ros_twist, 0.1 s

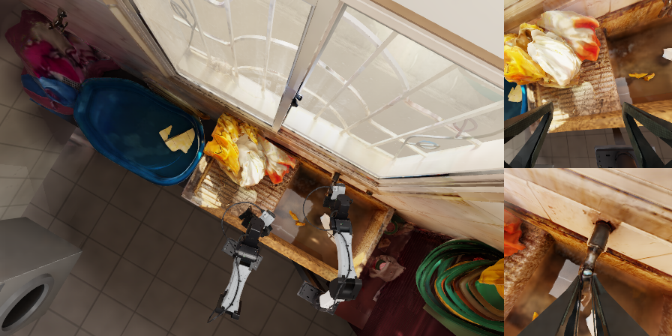R 511 -3 314, 57 23 -79, 42 -90 5, 18. L 235 275 450, 54 10 -84, -18 -96 -23, 96. Camera 330 362 1678, 6 3 -100, 49 -87 0

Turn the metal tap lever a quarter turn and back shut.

right_twist: {linear: {x: 0.005, y: -0.008, z: 0.000}, angular: {x: -0.06, y: -0.03, z: 0.68}}
right_gripper: {position: 0.000}
left_twist: {linear: {x: 0.000, y: 0.000, z: 0.000}, angular: {x: 0.00, y: 0.00, z: 0.00}}
left_gripper: {position: 0.097}
